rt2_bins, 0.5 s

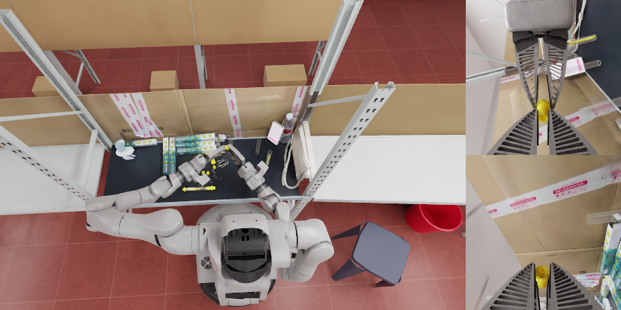R 507 24 230, 80 57 20, 10 21 -97, 22. L 500 60 238, 60 -80 -7, 16 21 -96, 15. Camera -173 45 1453, 46 -2 -89, -5 -100 0

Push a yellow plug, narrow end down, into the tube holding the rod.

0 128 128 128 128 128 128 221 128 127 128 128 128 128 196
